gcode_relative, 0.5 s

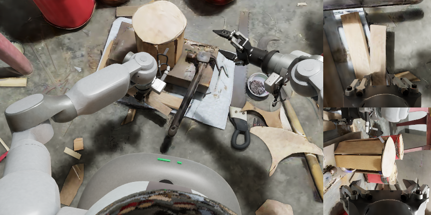R 575 -54 378, 38 82 -42, 18 38 91, 95. L 425 155 76, -4 0 -100, -95 31 4, 36. Camera 118 19 1265, 23 5 -97, 22 -98 0

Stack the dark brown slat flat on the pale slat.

T1 G91 G1 X0.0 Y0.0 Z0.0 A0.0 B0.0 C0.0 S96.2
T2 G91 G1 X21.4 Y-41.6 Z-8.4 A-0.2 B-1.5 C9.0 S0.0
